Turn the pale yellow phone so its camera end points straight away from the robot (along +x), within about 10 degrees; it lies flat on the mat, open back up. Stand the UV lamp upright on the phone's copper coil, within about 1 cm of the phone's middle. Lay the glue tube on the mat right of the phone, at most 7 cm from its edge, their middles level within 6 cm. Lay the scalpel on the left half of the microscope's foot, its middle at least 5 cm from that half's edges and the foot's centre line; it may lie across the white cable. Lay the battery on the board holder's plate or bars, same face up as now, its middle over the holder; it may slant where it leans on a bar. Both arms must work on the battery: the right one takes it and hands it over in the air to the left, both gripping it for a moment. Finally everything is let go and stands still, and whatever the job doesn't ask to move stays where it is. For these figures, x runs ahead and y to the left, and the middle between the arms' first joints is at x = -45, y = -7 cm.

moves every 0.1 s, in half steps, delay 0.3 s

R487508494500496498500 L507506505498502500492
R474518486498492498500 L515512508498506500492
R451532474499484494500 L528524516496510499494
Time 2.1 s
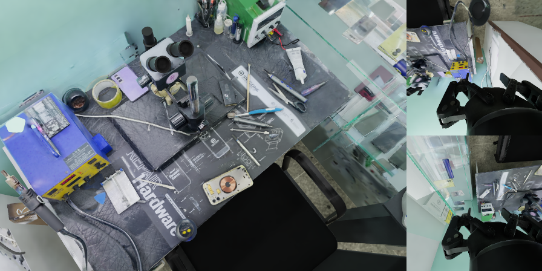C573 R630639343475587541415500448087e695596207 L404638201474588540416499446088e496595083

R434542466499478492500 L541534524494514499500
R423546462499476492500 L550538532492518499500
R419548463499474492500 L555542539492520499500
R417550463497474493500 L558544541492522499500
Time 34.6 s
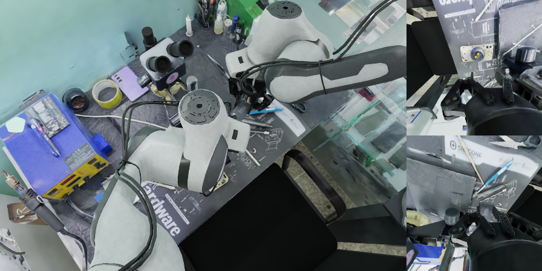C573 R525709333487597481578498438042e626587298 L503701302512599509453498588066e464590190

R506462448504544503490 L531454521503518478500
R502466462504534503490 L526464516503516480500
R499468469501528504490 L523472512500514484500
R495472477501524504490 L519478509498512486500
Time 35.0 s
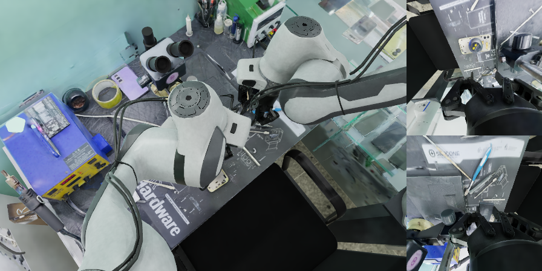C573 R528706324482597485559498419042e630581290 L507694305521597512459498591066e462589190

R491474480501520504490 L517480509498510486500
R489476482503516505490 L515482506498510488500
R485476481503514505490 L515484506498508488500
R482478487502508502490 L514488504496508489500
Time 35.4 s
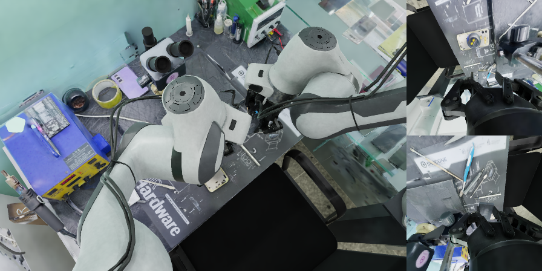C573 R530704318480597488545498411042e633577284 L509690307525596513463497593066e461589189

R482476487502508502490 L514488504496508487500
R480476487501510504490 L514488504496508487500
R479476489501508504490 L513490506498508488500
R479478491 L512492504498508490500
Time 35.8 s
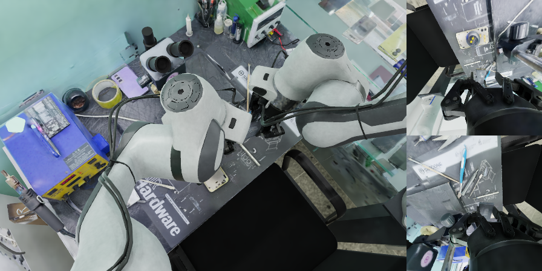C573 R531703316478597489537498407042e635576282 L510688307527595513464497593066e461589189

R479480495 L512492504498506490500
R476482498 L512494504496506489500
R476482500 L510494503496506489500
R476484500 L507496505497506491500
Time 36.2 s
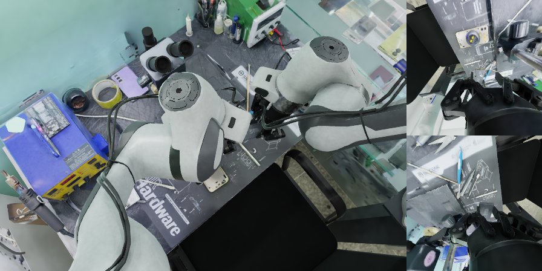C573 R532702314478597490532498405042e636575280 L510688308528595513465497594066e461589189

R480488501 L505500507499504494500
R484492502 L505504505
R491498503 L506506503
R498502502 L504504503
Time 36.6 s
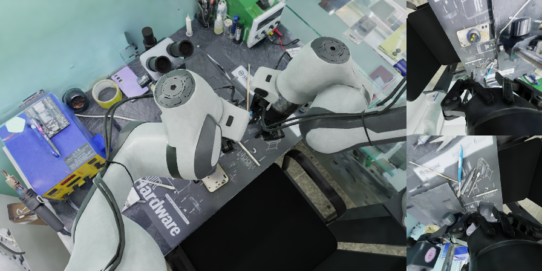C573 R530700314477597491533499405042e636575279 L511686307531594512467499594066e460589189

R500506500
R500506498
R500506498
R500506498
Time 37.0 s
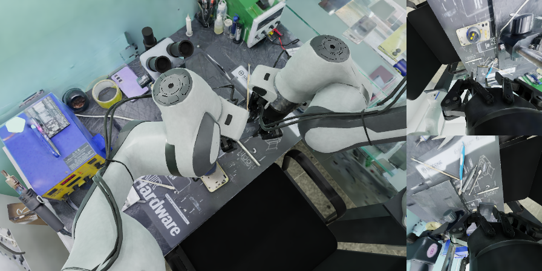C573 R529699314475597492533500405042e636575279 L511687308533594511468500595066e459591191

hold
hold
hold
hold
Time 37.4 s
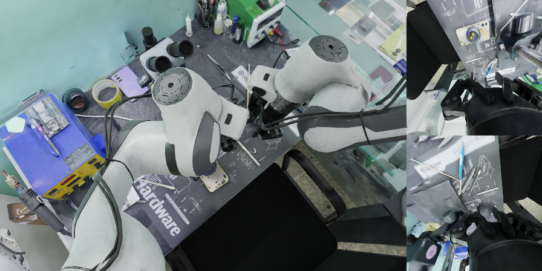C573 R529700314476597491533500406042e635575279 L512687308533594511468500595066e459591191

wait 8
L504512499
L508524499
L516538500
L519548505
L519548511
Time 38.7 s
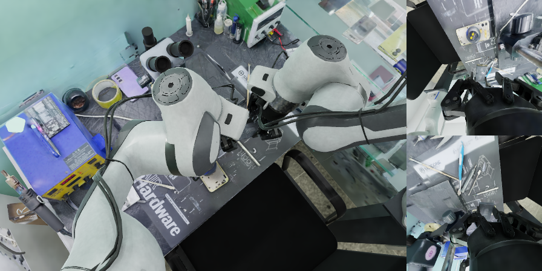C573 R529700314476597491533499406042e635575280 L512687308533594511468500595066e459591191

L516548517
L513542520
L511538522506496503500
L509532522506496503500
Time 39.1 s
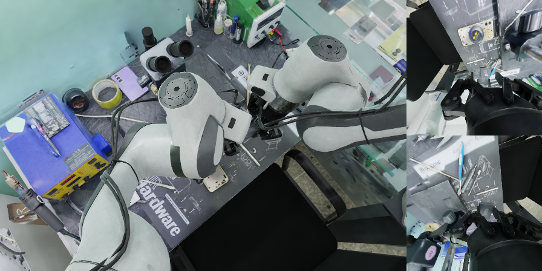C573 R529700314476597491533499406042e635575280 L514692306533594509469502595066e460592192

L509530522506496503500
L509528524506496503500
L509530524506496503500
L509528524506496501500
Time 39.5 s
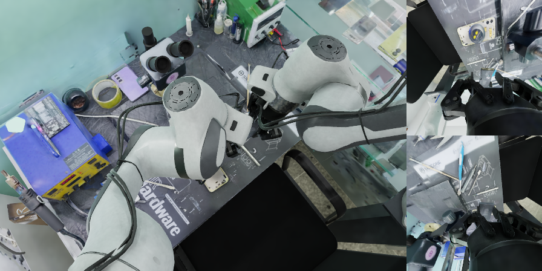C573 R529700314476597491533499406042e635575280 L515696306533594508469503595066e461593193

L507522523506496501500
L505518523506496501500
L505512523506496501500
L505512523506496503500
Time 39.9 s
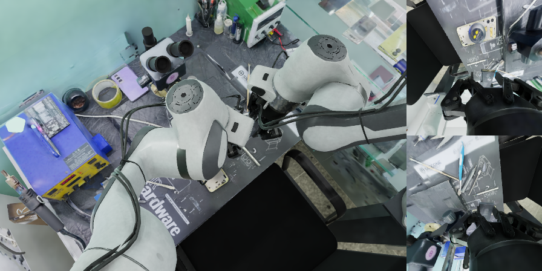C573 R529700314476597491533499406042e635575280 L516698307533594508469503595066e461594194

L505512523506496503460
L505510519504496501460
L504508515502496500460
L503504509500498500460
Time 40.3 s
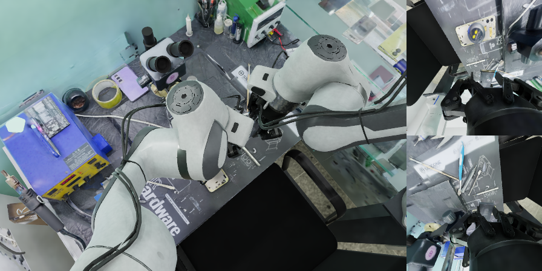C573 R529700314476597491533499406042e635575280 L516699307533594509469501595065e461595195

L502502500498498500460
L502502498498498500460
R496496499 L501502496498500500460
R496496499 L501502496498500500460
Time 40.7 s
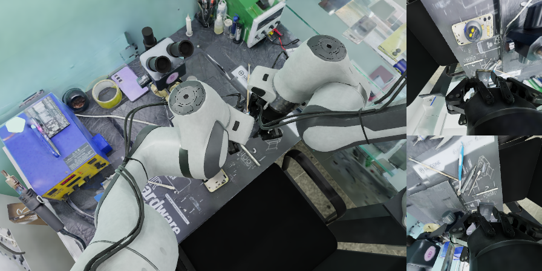C573 R529700314477597490533499406042e635575280 L516700310532594512468500595041e461596196

R496496499 L501502496
R496496499 L501502496
R496496499 L501502496
R496496499 L501500496
R496496499 L501500496
R496496499 L501500496
R496496499 L501500496
R496496499 L501500496
R496496499 L501500496
R496496499
R496496499
R498498500
R498498500502502500525
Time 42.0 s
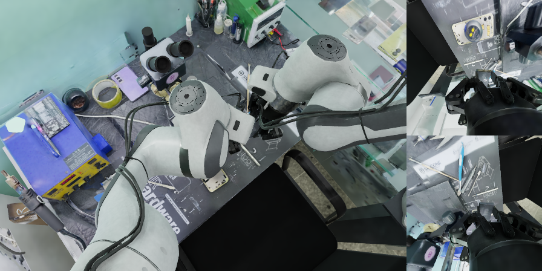C573 R529700314477597490534499406041e635575280 L516700310532594511467500594041e461596196

R498498502502500500525
R498498502502500500525
R504504501500500498518
R508514499499500496510 L497492504
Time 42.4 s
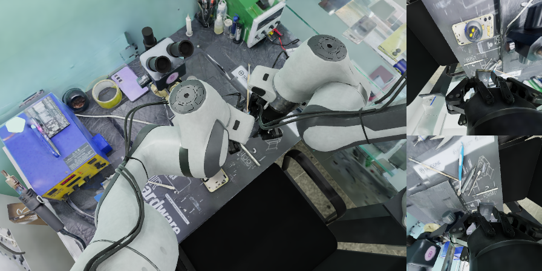C573 R529700314476597491533499406045e635575279 L516700310532594511467501595041e461596196

R512520502 L495490505
R512520502 L495488505
R510518502 L495490505
R508514503 L495492503
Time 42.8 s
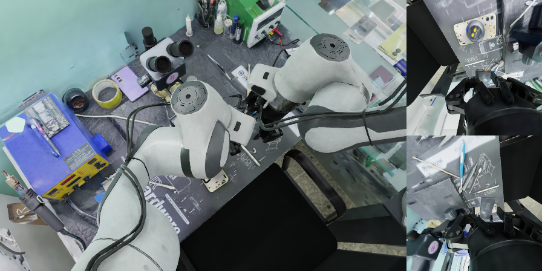C573 R527697314475596492532501405066e636575279 L517701309532594510468502595041e461597197

R504508503 L496494501
L496496499
L496498497
R498496500 L496498497
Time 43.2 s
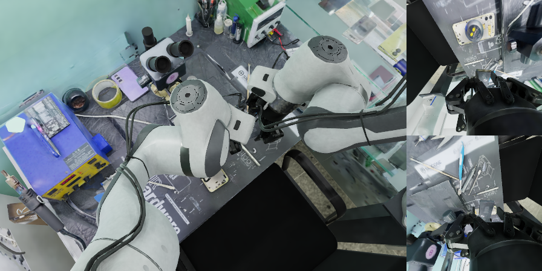C573 R529700314476597491533500405066e635575279 L517700310533594510467501595041e461597197

R506484501
R514470504
R528448518500504500500 L501502496
R540426530498508500500 L501502496
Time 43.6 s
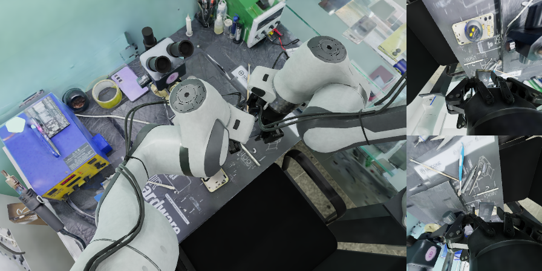C573 R529700314477597491533499405066e635575279 L516700310532594511467501594041e461597196

R544422533498510500500 L501502496
R535436550496522499500 L493502491500494500490
R525458564492534497500 L484502485500490502490
R511484575491544495500 L464502468498474502490
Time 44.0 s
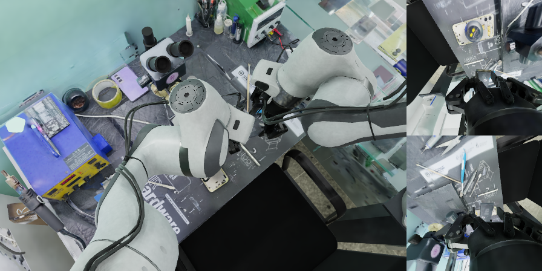C573 R532695317478597492531499405066e638574278 L516700310532594510467501594041e461596196

R499504583489548492500 L446502453495460503490
R489516587489548492500 L432502439493450505490
R480524588489550492500 L426500430493444507490
R480528590489550492500 L424498426493442507490
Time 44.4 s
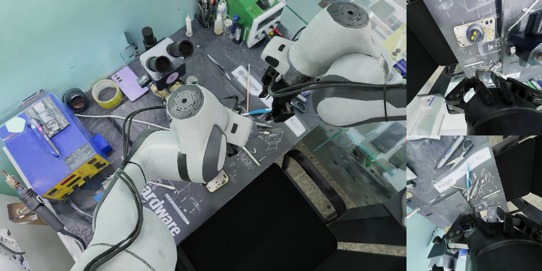C573 R537689327479598494515497401066e641573277 L514701308531594512463500593041e461594194

R484528589491550491500 L427498424493442507490
R491526586491550491500 L426498426495440505490
R497524583491550493500 L428498428495440505490
R504524578493550493490 L429500433495440503490
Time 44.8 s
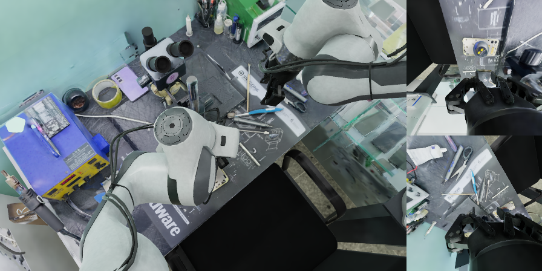C573 R537692339482598495489493401066e637575283 L503702299525596516441501581041e461587187

R511524575493550493490 L431500435495440503490
R522524568493550493492 L430500443497440504490
R527524563493550493500 L431500447499442504490
R538524558495550493500 L428500455501442504490
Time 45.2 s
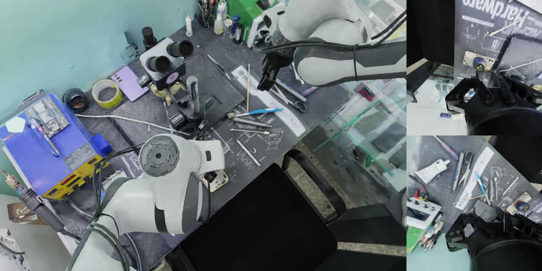C573 R538696352485599496463491407060e634579289 L490704289517597519421501561041e461581178

R542522555495550493500 L427500459501444504490
R551522550497550493500 L425502464503444505490
R556522547497550493500 L424504470504444503490
R562524544497550491500 L423506476506444503490
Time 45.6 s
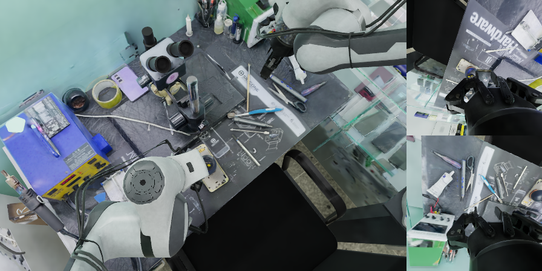C573 R545699362488599497440491420056e633581293 L478705281510597522407501537041e462577172

R567526541497550491500 L422506482506444503490
R569526537497550493500 L421506488508444503490
R570526535497550493500 L422508492510446503490
R571526535499552494500 L422508496510446502490
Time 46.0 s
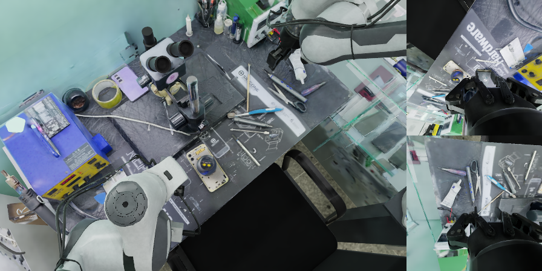C573 R554702370492600499422493438056e633582295 L464707276502597524400499509041e461575168

R571528535499552494500 L421510498510446502490
R573530536499550494500 L419510500510446502490
R570532535499548494500 L420512504510446502490
R549524526499536496500 L448510508508460501490
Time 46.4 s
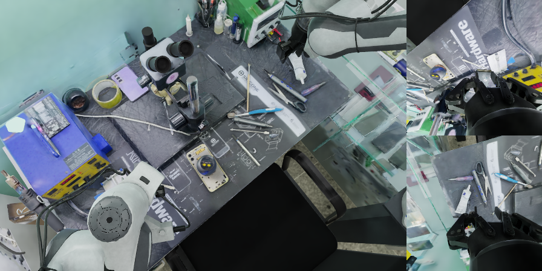C573 R565706377496600500408496461056e634582296 L450709273493596527402498482041e460575167

R536534518498528498500 L461522514506470501490
R524540512500522500500 L471532518506476501490
R521546511500518500500 L473538518506478503490
R518544513500516500500 L475540518504480503490
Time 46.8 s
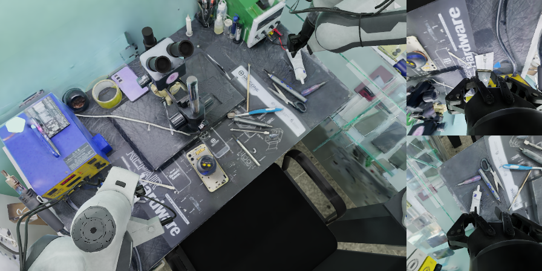C573 R575709383500600500402500483056e634583298 L437709270486595528409499459041e459575167

R514540514502514502500 L479536521504484503490
R506530513501510504500 L486526524504490503490
R500524510503506505500 L492522527504494503490
R495522507503504505500 L496522528503496505490
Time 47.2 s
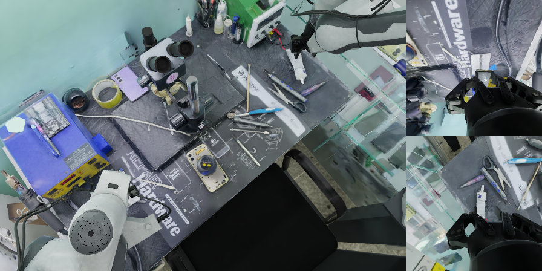C573 R579714384502600499400502492056e633585300 L433713269484595528414500449041e458576170

R493522505503504505500 L500524528
R493524505501502504500 L500526528
R493526505 L500526528
R493522505503502505500 L498522528
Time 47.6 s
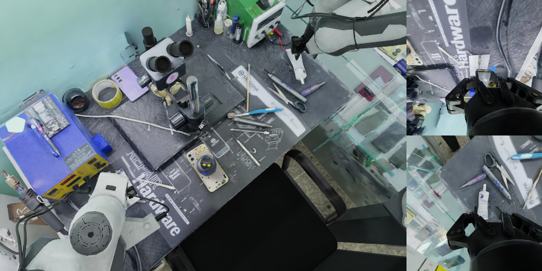C573 R581717385502600499400502494056e632586301 L431716268483595528416500446041e458577172

R491516507503502507500 L497516530
R491512505503502507500 L497512530
R491508505501502506500 L499508530
R491506503501502506500 L499506530
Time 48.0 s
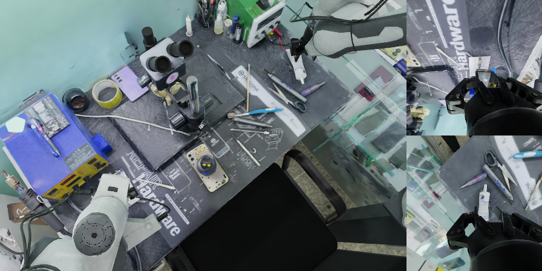C573 R581720385503600499400503495056e631587302 L431719268483594528416500446041e459578174

R491506503501502506500 L499506530
R494506501 L499506530
R494506499 L498506528
R495504495 L499506520
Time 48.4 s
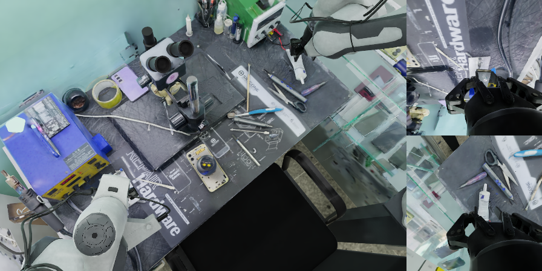C573 R581720385502600499400502495056e631587303 L431719268482594528416500446041e459579175

R495502493 L498506512
R497500495 L497502504
R499498496
L499496496
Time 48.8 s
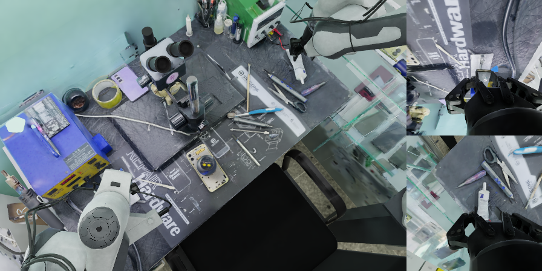C573 R580721386501600500400501496056e631588303 L431720272481594529416499446041e460580177

L501496496
L501496496
L503496496
L503496496
L503496496
L503496496
L503496496
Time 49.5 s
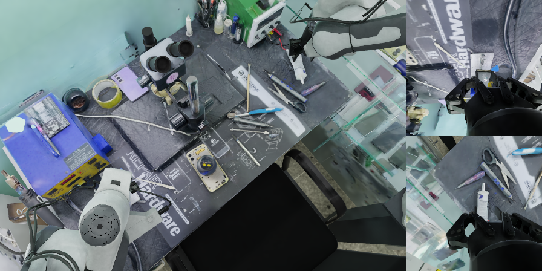C573 R580721385500600499400500496056e631588303 L431721273481594529416499446041e460581178

L503496496
L503496494
L503498494
L501498494
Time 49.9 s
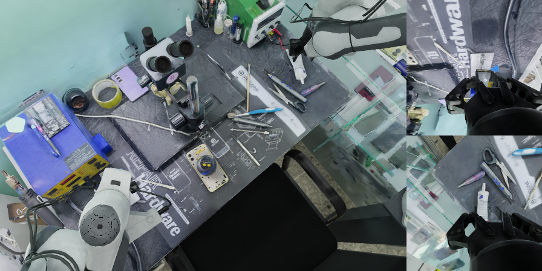C573 R580721385500600499400500495056e631588303 L431721273481594529416499446041e460581178

L501500494
hold
hold
hold
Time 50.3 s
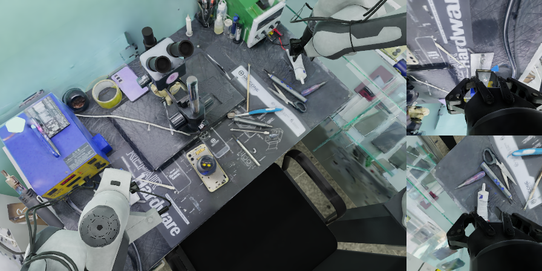C573 R580721385500600499400500495056e631588303 L431720272481594529416499445041e460581178

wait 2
R500514500 L500512502
R502528500 L500522502
R502546500 L500536502
R502558502 L499544504
R499560506 L497548506
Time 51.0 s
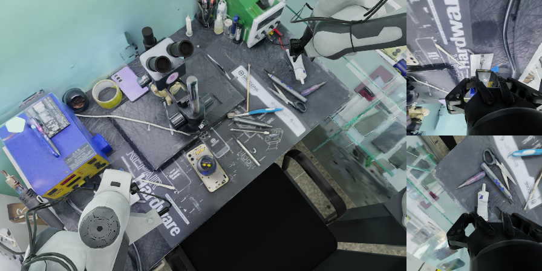C573 R580721385500600499400500496056e631588303 L431720272481594529416499446041e460581178

R497556508 L495546507
R495548509 L495540509
R493542509 L492532513
R491532509 L492526515
